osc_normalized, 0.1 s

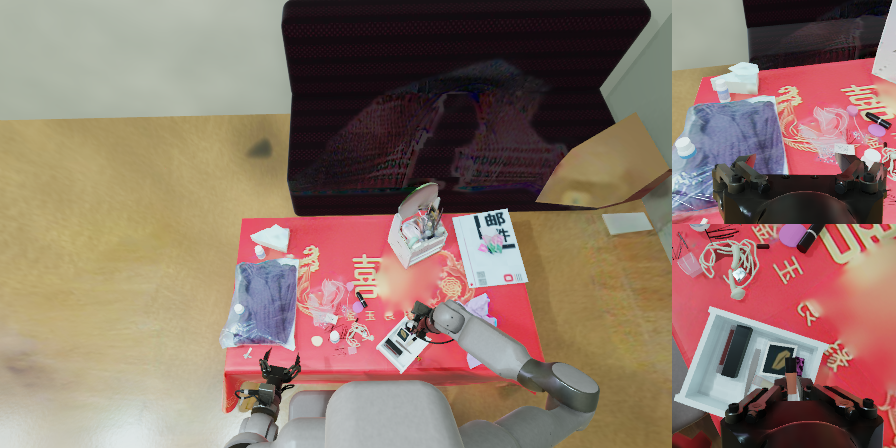R 394 -238 80, 9 21 -97, 90 -44 -1, 11. L 306 212 199, 82 -12 -56, -16 -99 -2, 88. Camera 62 21 1518, 48 1 -88, -1 -100 -2

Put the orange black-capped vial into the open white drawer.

[-0.044, 0.050, -0.014, -0.005, 0.002, -0.119, 1.00, 0.000, 0.000, 0.000, 0.000, 0.000, 0.000, -1.00]
